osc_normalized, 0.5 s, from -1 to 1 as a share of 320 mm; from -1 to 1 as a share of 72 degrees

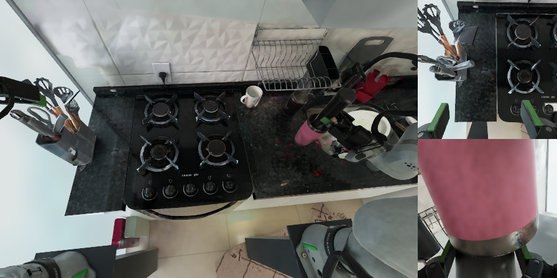R 454 -530 339, 74 67 12, -68 71 19, 74. L 347 348 591, 47 1 -88, 3 -100 1, 85. Camera 72 1 901, 47 -9 -88, -10 -99 5

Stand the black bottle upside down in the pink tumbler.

[0.001, 0.000, 0.003, 0.000, 0.004, 0.001, -1.00, 0.000, 0.000, 0.000, 0.000, 0.000, 0.000, -1.00]
